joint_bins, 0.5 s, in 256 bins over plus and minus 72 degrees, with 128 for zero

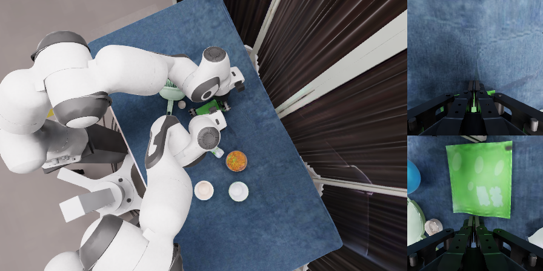R joints 10 37 24 -120 13 164 -30, 496 119 23, 0 34 -94, 2 -94 -34, 1. L joints -2 39 -6 -109 -29 146 -28, 618 126 22, 0 -33 -94, 2 -94 33, 1. Camera 453 -58 1165, 4 9 -99, 91 -41 0

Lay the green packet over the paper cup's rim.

125 116 131 125 129 120 130 0 127 118 130 125 130 121 124 0
